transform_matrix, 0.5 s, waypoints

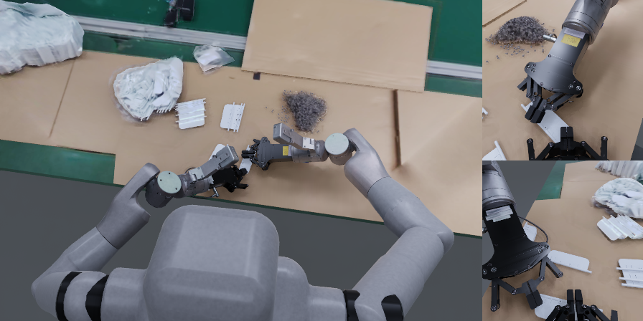R 416 -14 18, 1 94 -34, 100 -1 0, 2. L 365 -8 14, 41 -72 -56, -87 -49 -1, 0. Camera -15 -25 1175, 34 2 -94, 7 -100 0
right matrix: 0.006 1.000 0.013 0.416 0.340 -0.014 0.940 -0.014 0.941 -0.001 -0.340 0.018; gripper: 0.002
left matrix: 0.270 -0.872 0.408 0.365 -0.491 -0.489 -0.721 -0.008 0.828 -0.006 -0.560 0.014; gripper: 0.000

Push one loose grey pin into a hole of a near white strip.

right matrix: 0.005 1.000 0.010 0.415 0.343 -0.011 0.939 -0.014 0.939 -0.001 -0.343 0.015; gripper: 0.000
left matrix: 0.270 -0.872 0.408 0.365 -0.491 -0.489 -0.720 -0.009 0.828 -0.006 -0.561 0.011
